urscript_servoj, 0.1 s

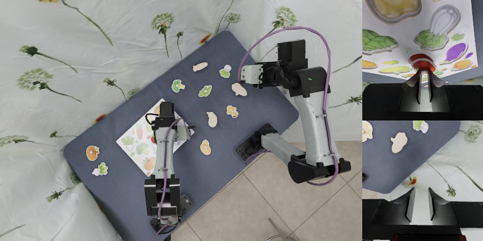R joints -28 67 74 -72 -4 -82, 211 -389 235, 40 -13 -91, 74 -54 40, 30. L joints -38 117 80 -61 -8 85, 303 90 33, -2 18 -98, -83 54 12, 13. Camera 211 25 964, 9 -7 -99, -63 -78 0
servoj([-0.4892, 1.1697, 1.2863, -1.2576, -0.0674, -1.4388]) # right
rq_move(168) # right
servoj([-0.6574, 2.0334, 1.3985, -1.0628, -0.1328, 1.4886]) # left
rq_move(218) # left

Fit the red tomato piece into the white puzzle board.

rq_move(166) # right
servoj([-0.6584, 2.0566, 1.4146, -1.0654, -0.1327, 1.4860]) # left
rq_move(255) # left
